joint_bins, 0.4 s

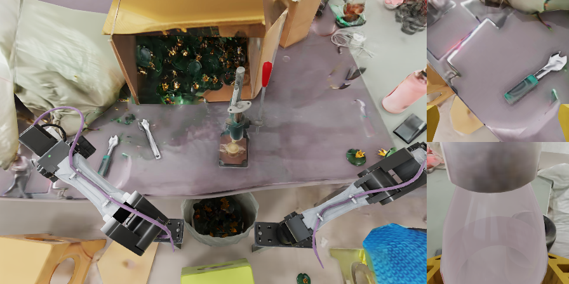R joints -61 131 97 23 -2 -2, 323 -811 192, 50 -85 -19, -86 -51 3, 61. L joints 56 69 64 -51 4 6, 179 478 212, 36 43 -83, 76 -65 0, 93. Camera -114 17 929, 46 1 -89, 4 -100 0

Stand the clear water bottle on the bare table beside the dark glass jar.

128 134 122 136 128 128 58 128 128 128 128 128 128 255
